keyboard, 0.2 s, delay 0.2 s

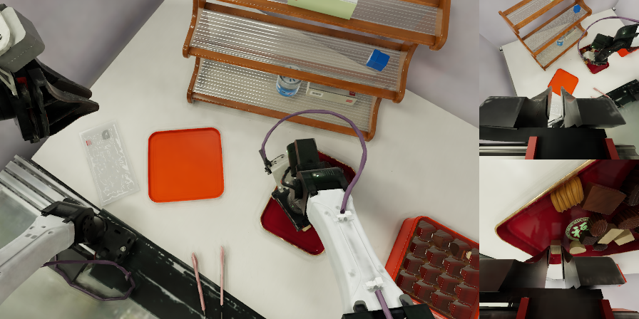R 155 739 63, 0 100 -1, 84 1 55, 21. L -210 390 199, 73 48 49, 56 -1 -83, 20. Camera 762, 1 96 27, 100 -1 0

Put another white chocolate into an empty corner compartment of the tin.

R> d5 r35 s1 i6 e6 x6 L> x1
